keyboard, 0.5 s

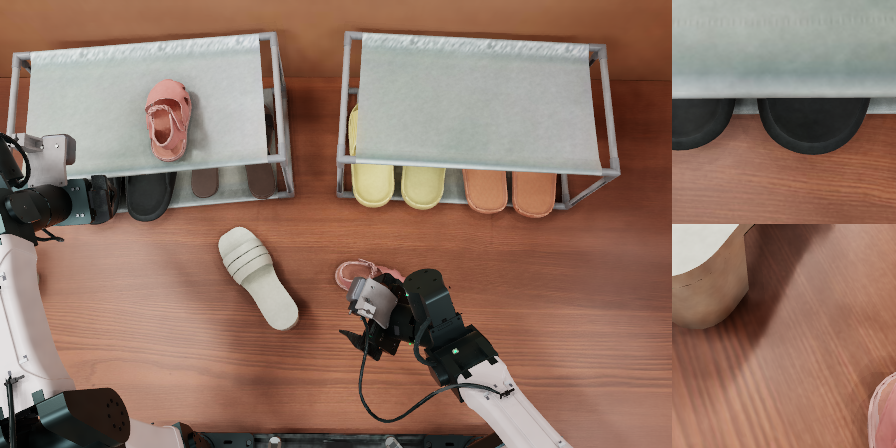R 36 867 94, -71 66 27, 41 7 91, 88. L -405 737 262, -2 88 47, 100 -1 7, 90. Camera 969, 0 96 28, 100 0 0

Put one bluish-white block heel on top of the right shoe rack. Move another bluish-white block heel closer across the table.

R> a51 r6 s26 k1 e11 l4 L> a48 f19 s26 k3
